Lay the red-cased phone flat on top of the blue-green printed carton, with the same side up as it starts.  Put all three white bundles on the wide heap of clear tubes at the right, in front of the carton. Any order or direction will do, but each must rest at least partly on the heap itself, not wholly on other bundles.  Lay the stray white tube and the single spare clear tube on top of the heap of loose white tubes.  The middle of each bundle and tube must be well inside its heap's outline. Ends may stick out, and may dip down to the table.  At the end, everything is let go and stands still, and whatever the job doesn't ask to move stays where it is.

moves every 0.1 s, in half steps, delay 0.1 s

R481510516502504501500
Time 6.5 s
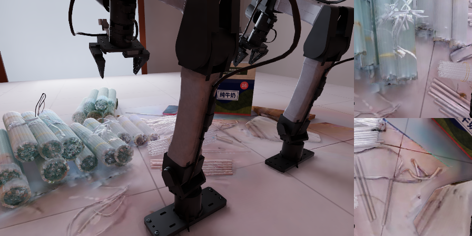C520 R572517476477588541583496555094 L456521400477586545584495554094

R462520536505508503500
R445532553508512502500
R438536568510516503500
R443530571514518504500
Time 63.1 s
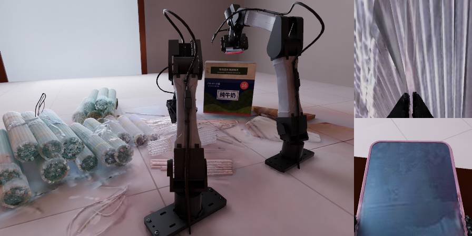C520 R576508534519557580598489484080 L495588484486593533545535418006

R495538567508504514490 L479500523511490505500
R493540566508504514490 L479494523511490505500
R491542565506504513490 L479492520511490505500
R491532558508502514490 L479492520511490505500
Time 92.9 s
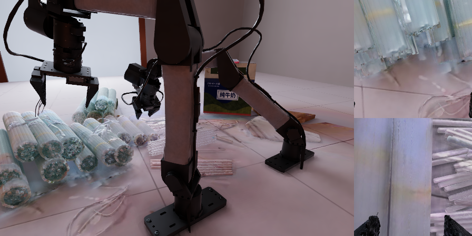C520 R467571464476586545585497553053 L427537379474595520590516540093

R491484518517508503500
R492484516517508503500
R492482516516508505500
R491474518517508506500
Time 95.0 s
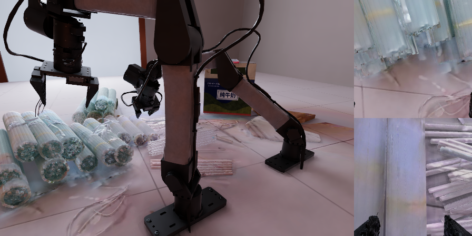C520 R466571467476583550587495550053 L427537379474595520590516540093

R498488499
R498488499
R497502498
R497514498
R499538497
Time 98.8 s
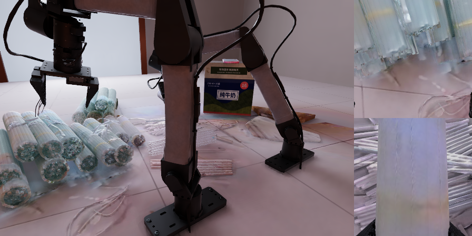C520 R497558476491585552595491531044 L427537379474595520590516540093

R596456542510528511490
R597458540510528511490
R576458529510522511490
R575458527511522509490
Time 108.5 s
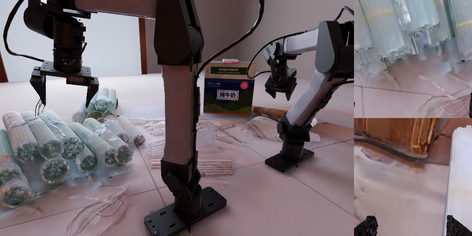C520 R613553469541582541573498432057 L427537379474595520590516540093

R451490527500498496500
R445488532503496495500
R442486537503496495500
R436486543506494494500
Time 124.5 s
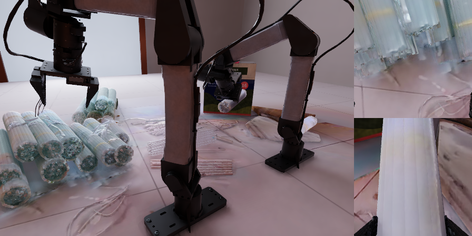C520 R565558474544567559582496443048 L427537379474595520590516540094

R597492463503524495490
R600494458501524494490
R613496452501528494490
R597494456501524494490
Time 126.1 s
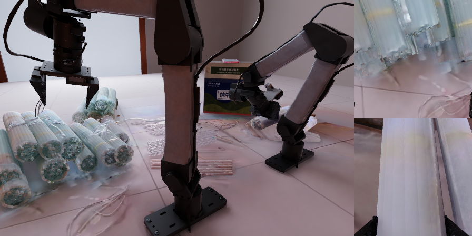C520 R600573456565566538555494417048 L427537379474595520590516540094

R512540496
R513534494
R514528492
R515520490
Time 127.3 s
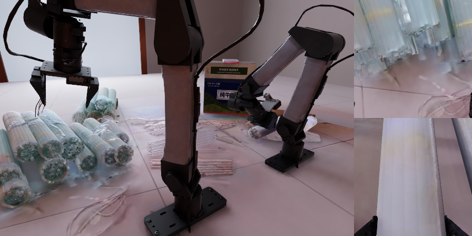C520 R600583458564566539555497416049 L427537379474595520590516540094

R518506485
R518506485
R519506484
R519506484
R519506484
R519506484
R519506484
R515504486
R509502489
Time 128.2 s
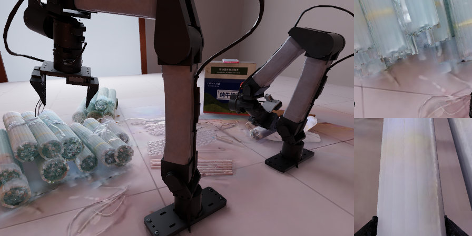C520 R601583457566565539554496416048 L427537379474595520590516540094

R504502493
R501502494
R501502494
R501502494
R501502494
R501502494
R501502494
R500502496
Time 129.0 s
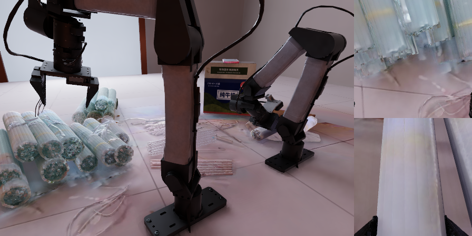C520 R602584456566564539554496416048 L427537379474595520590516540094

R500502496
hold
hold
hold
R499500497497500501514
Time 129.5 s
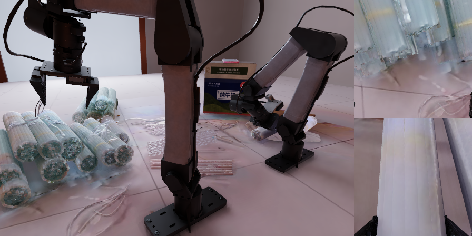C520 R602584456566564539554496416048 L427537379474595520590516540094

R499500497497500501514
R499498497497500501512
R499496497
R501496498
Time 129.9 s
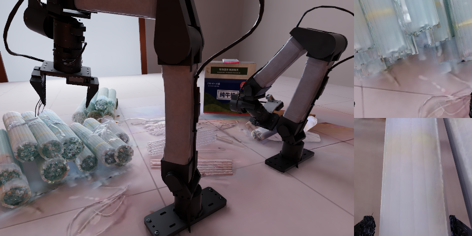C520 R602584456565565539554496416061 L427537379474595520590516540094

R501494498
R501486498
R499476497
R499452497
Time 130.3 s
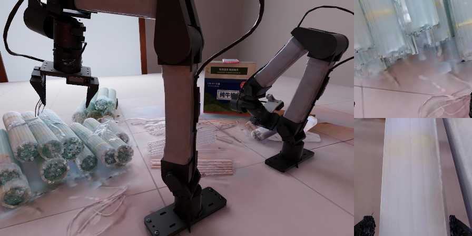C520 R602583456565565539554497416061 L427537379474595520590516540094

R497432501
R495412504
R500404500
R503398495494498494500
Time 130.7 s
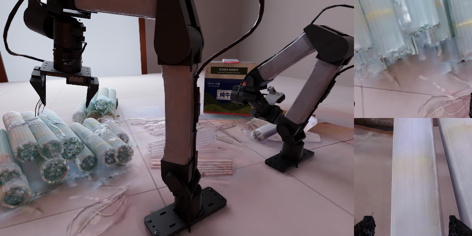C520 R601574457564566540554500416061 L427537379474595520590516540094

R502394492492498493500
R483398494490492494500
R463404499489486495500
R440436503488478497500
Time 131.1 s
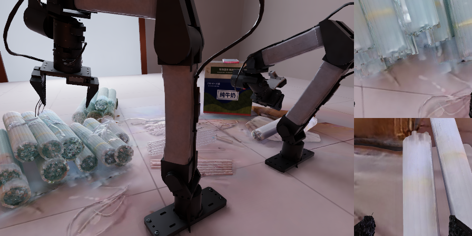C520 R600558458563566541554501416061 L427537379474595520590516540094

R424466506485474498500
R446488500486482496500
R439494505488482500500
R428494508491480504500
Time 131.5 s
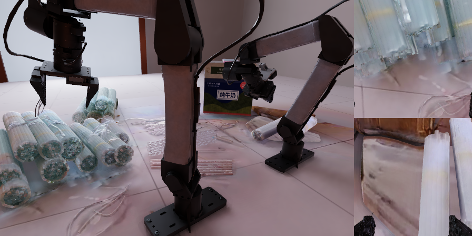C520 R591553459558568545563498423061 L427537379474595520590516540094

R421494511492478505500
R416496512491476506500
R410498513493474508500
R396498517494470510500
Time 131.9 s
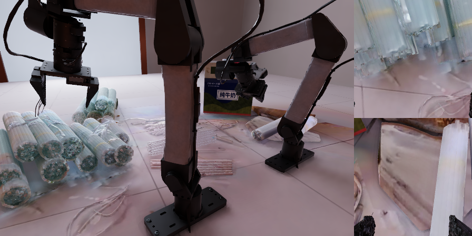C520 R581552460552571548571496429061 L427537379474595520590516540094

R416498515496476507500
R413498513495474509500
R406498513495472509500
R388498514494466510500
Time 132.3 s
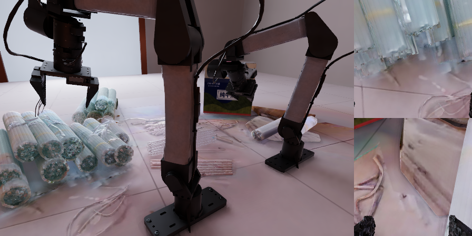C520 R571552462544573551578497437061 L427537379474595520590516540094

R403500514495472509500
R402500511495472509500
R396500510495468509500
R381500507494464510500
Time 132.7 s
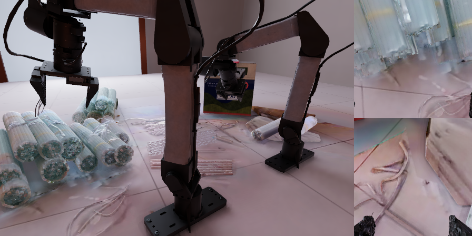C520 R560553463536576554584498446061 L427537379474595520590516540094

R398500506495470509500
R396500505495470509500
R393500503495468511500
R378498501494464513500
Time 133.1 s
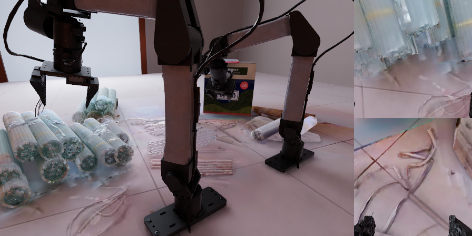C520 R549553464527579556590500457061 L427537379474595520590516540094

R395500500495468511500
R393500499495468511500
R389500494495466511500
R374500492495464511500
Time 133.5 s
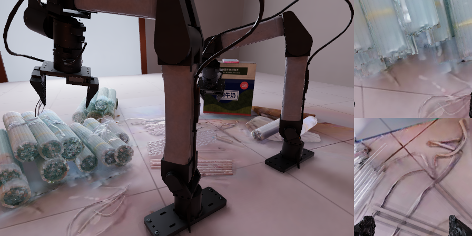C520 R538553464517581556595502469061 L427537379474595520590516540094

R389500494495468511500
R390500492495468511500
R388500488495466511500
R374500484494462513500
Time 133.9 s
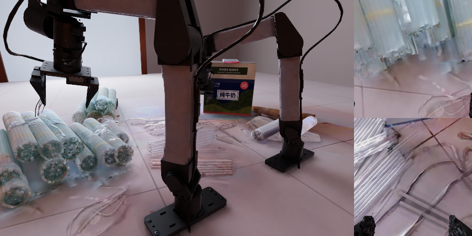C520 R526554464507583555598504480061 L427537379474595520590516540094

R390502485495466511500
R391500483497466512500
R386500480497466512500
R370498475496462514500
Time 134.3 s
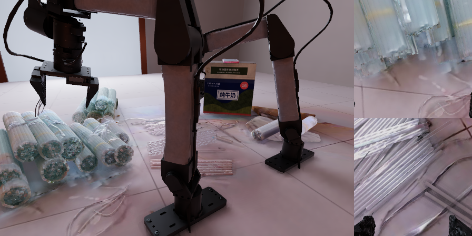C520 R515554463498585553599507493061 L427537379474595520590516540094

R387500478496468514500
R389502475496466514500
R386500473496466514500
R370498468495462516500
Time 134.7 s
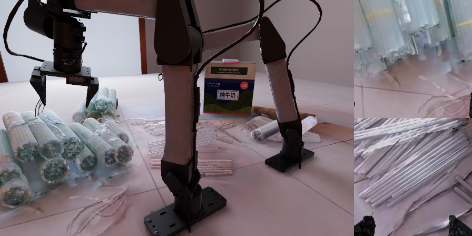C520 R503555461489586549599511504061 L427537379474595520590516540094

R387500471496466514500
R390502466496466514500
R386500464496466514500
R374498461497462517500
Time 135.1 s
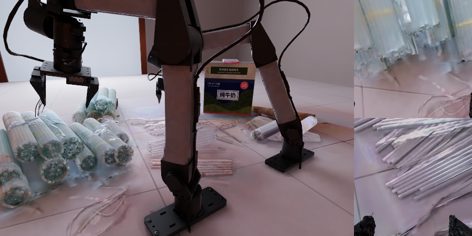C520 R491555459480587545598515516061 L427537379474595520590516540094

R371502455495460516505
R374504449496460514505
R390502454496466514500
R395510450495466511500
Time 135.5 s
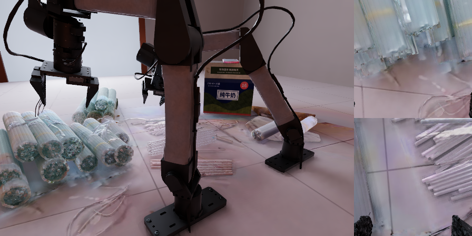C520 R477555455469586539594521528065 L427537379474595520590516540094

R397518447497466510500
R410518452497470510500
R418536446497472505500
R425542446495476504500
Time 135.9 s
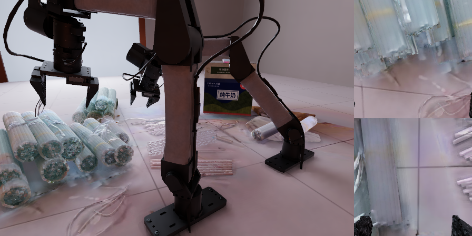C520 R466556452461586534589525538065 L427537379474595520590516540094

R423542446497478505500
R431542449497478505500
R449532457498482503500
R457526462500484504500
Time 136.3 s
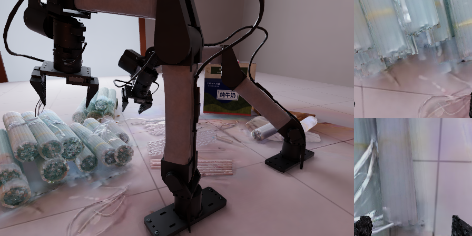C520 R458562447459586531587526542065 L427537379474595520590516540094

R458522465500486504500
R458524465501488505500
R456528464500488504500
R461532465500488504500
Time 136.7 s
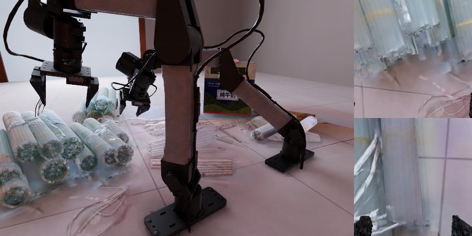C520 R456563446458586530586527543065 L427537379474595520590516540094

R459530468501488505500
R460528469500490507500
R458528470500490507500
R458528472500490507500
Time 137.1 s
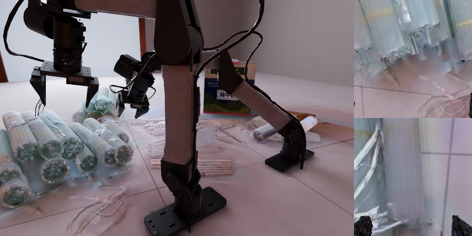C520 R455565444459586529586526544065 L427537379474595520590516540094

R461526476500490507500
R462516477499492509500
R461508479501492510500
R461508479501492510500
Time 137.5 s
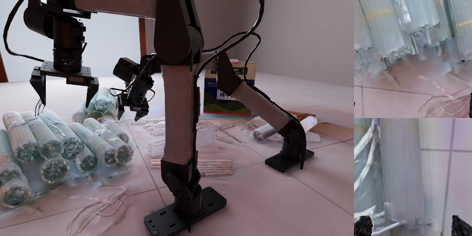C520 R455567444460587529586525545065 L427537379474595520590516540094

R461508479501492510500
R462508477501492510500
R462510477501492510500
R467508480500492507500
R472504485500492507500
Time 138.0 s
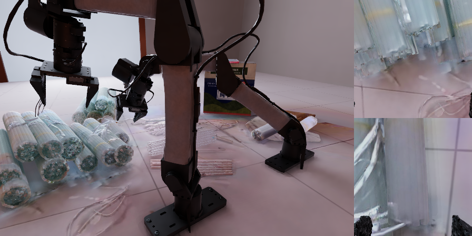C520 R454568443459587529585526545065 L427537379474595520590516540094

R473502486500494507500
R478506487500494507500
R478506487500494507500
R479506488501494505500
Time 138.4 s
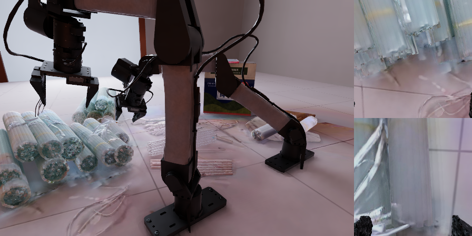C520 R453568443458586529585526546065 L427537379474595520590516540094

R481506486500494504500
R481506486500494504500
R481506486500494504500
R481506486500494504500
R481506486500494504500
R482504487500494504500
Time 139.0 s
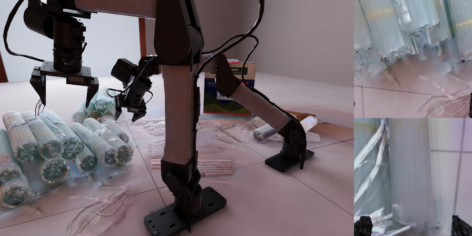C520 R453568443458586529585527546065 L427537379474595520590516540094

R486502489500494504500
R490496494
R491496499
R494496499
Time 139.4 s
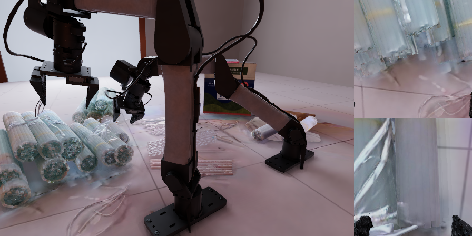C520 R451569441456586527584528547065 L427537379474595520590516540094

R496496500
R496498500
R494500499
R492504498
R494512499
R494518499
R497540498
R499558497
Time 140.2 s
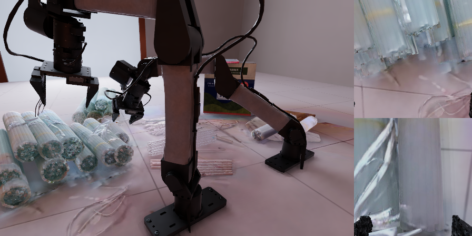C520 R450571441455585527583529547065 L427537379474595520590516540094

R501562498
R496548500501496505500
R492530502503496511500
R501528505502498508500
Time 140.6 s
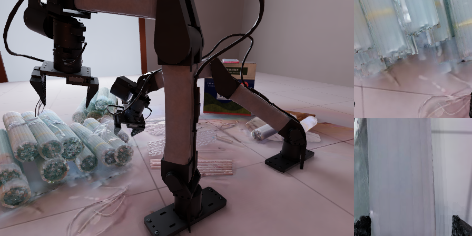C520 R451584441458587527584526547065 L427537379474595520590516540094

R503514507502498508500
R498502508501498510500
R501504505500498507500
R503504507
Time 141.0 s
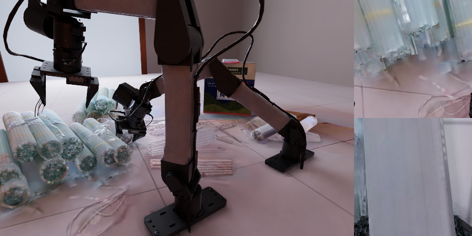C520 R452589441456586527583527548065 L427537379474595520590516540094

R505506503
R505508503
R508508502497500501460
R508510502498500499460
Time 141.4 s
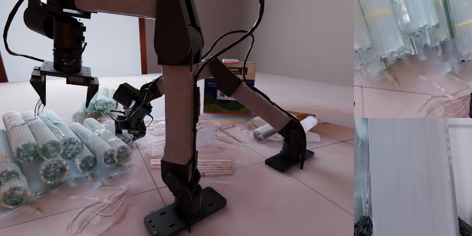C520 R451589441455585528583528549060 L427537379474595520590516540094

R510508503498500499460
R510508503498500499460
R521492512498500499460
R532476517
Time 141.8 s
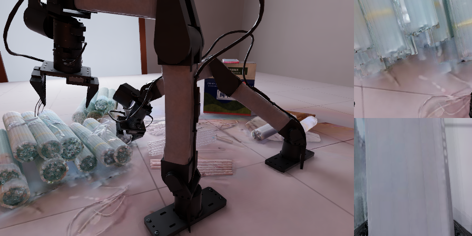C520 R451589441454584527582529549054 L427537379474595520590516540094

R545454522
R557430530
R555392536
R551358540
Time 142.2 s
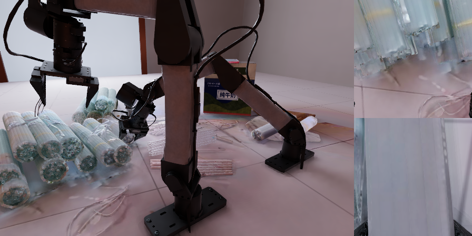C520 R455588442455586526582528550054 L427537379474595520590516540094

R547332535502504504490
R532354524503504507490
R535346519503506507490
R559370522502514504490
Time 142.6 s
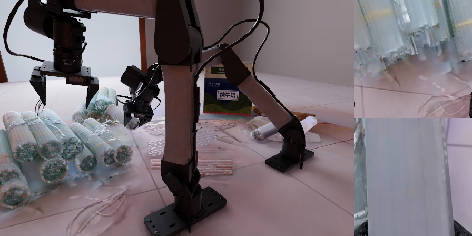C520 R459573445456586526583527548054 L427537379474595520590516540094

R584384527502522501490
R592398530504528500490
R604422537504536500490
R611446541507542500490
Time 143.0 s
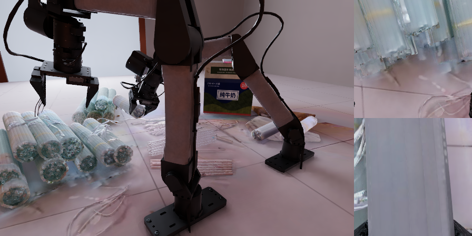C520 R466561445458587527585527544054 L427537379474595520590516540094

R594466538505536499490
R590466540507538500490
R592462542510542503490
R596462539510542503490
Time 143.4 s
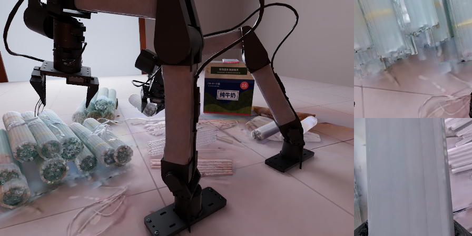C520 R478561446466588532592523532054 L427537379474595520590516540094

R601456542510544506490
R604456544510548506490
R609462545511548505490
R611466544511550505490
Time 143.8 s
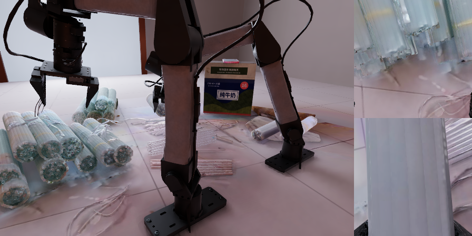C520 R490561447474589538596521517054 L427537379474595520590516540094

R618470541511552502490
R617472538510550499490
R620472538511550497490
R625476536511552497490
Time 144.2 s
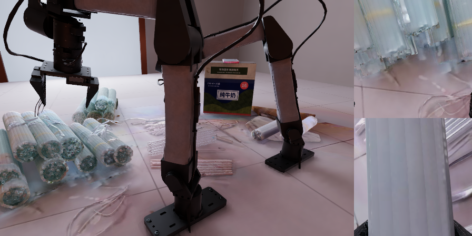C520 R502561449481588543598521499054 L427537379474595520590516540094

R626478534510550495490
R629480534510550495490
R632480533511550493490
R630482529511548493490
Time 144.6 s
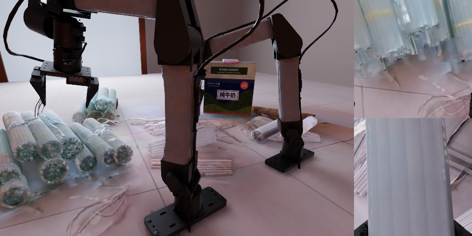C520 R515561451491588547596521479054 L427537379474595520590516540094

R632482529511548493490
R633482527511548490490
R632484526511548490490
R634484525511548490490
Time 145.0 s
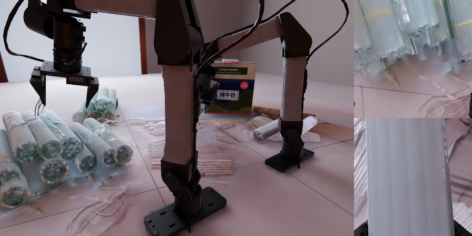C520 R527561453502588548590519461054 L427537379474595520590516540094

R639486521510548487490
R638486518510546487490
R638486518510544487490
R641488515509544485490
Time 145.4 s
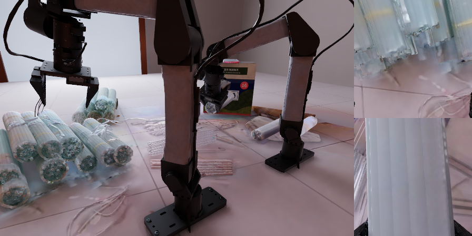C520 R540562456513588547580518443054 L427537379474595520590516540094

R634488514509542485490
R634492511509540485490
R636496510508540484490
R619494504508532484490
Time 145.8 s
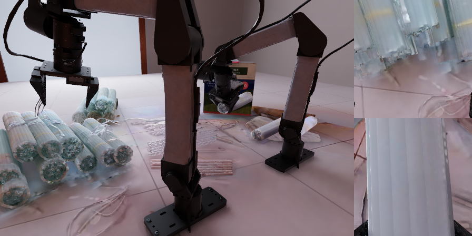C520 R554563458523587544568518429054 L427537379474595520590516540094

R613508503508530484490
R609524501507528485490
R599526502507526485490
R579536505509522489490
